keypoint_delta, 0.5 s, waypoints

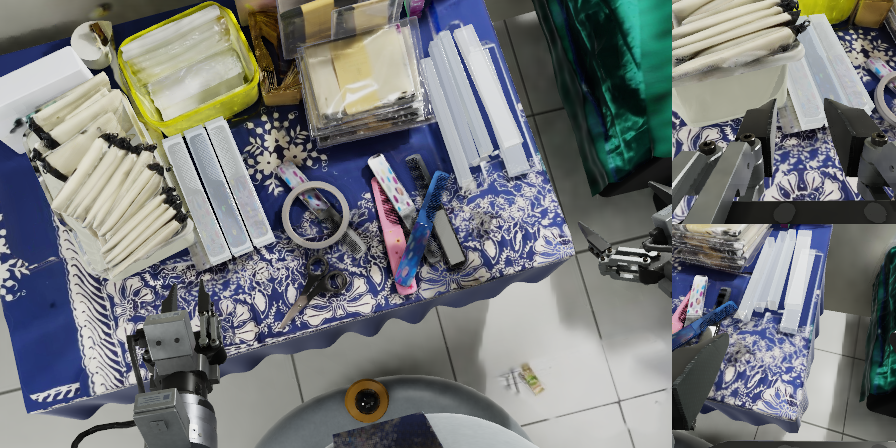R 328 963 217, -40 61 68, 87 2 49, 98. L -181 1026 123, -9 57 82, 98 -8 16, 34. Camera 1153, 0 98 20, 100 0 0

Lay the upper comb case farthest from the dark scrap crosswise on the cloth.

L539539617449574425464557404
